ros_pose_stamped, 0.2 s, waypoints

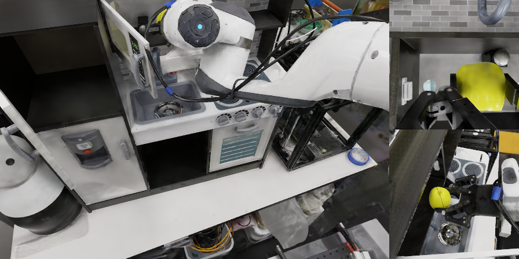R 756 343 794, 90 0 -43, 0 100 1, 58. Camera 66 474 1151, 61 -19 -77, -30 -95 0
pose: {position: {x: 0.7557, y: 0.3434, z: 0.7939}, orientation: {x: 0.001, y: 0.846, z: 0.002, w: 0.533}}
gripper: {position: 0.0583}

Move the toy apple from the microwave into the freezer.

pose: {position: {x: 0.7090, y: 0.3045, z: 0.8020}, orientation: {x: 0.011, y: 0.847, z: -0.007, w: 0.531}}
gripper: {position: 0.0187}
